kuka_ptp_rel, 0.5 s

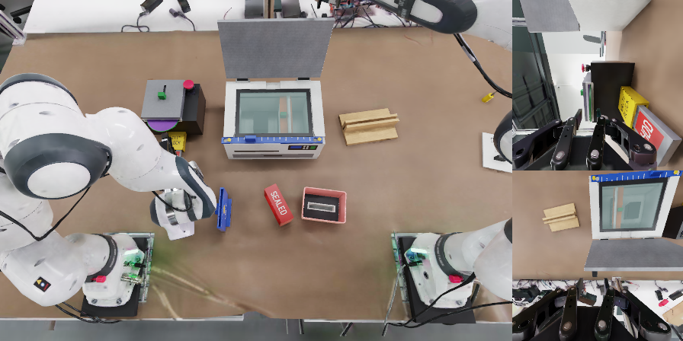R joints 33 25 2 -67 -14 104 -141, 643 -151 414, 27 -5 -96, 4 100 -4, 44. L joints -36 32 -22 -157 108 78 -94, 388 368 113, 97 24 0, 0 0 -100, 31. Camera -14 35 938, 32 2 -95, 0 -100 -2

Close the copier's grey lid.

R: PTP_REL {A1 -0.91, A2 1.02, A3 -0.04, A4 0.93, A5 0.58, A6 0.46, A7 -0.82}
R: GRIP(45.0)
L: GRIP(30.0)
